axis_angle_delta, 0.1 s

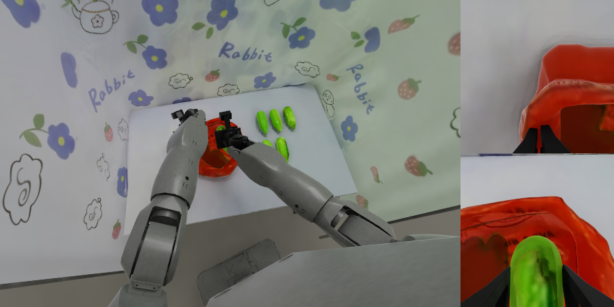R 623 -151 124, 72 -1 -70, -13 -98 -12, 46. L 663 0 112, 26 21 -94, 17 -97 -17, 2. Base. Head -26 65. Camera 180 27 954, 38 -18 -91, -43 -90 0

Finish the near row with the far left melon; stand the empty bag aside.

right position: 0.0 -0.2 0.6; rotation: -0.83 -0.55 -0.06 0.6; gripper: 4.0
left position: -0.2 -0.5 0.1; rotation: -0.49 0.49 -0.72 0.4; gripper: 0.0
base: 0.0 0.0 0.0
head: 0.0 -0.1
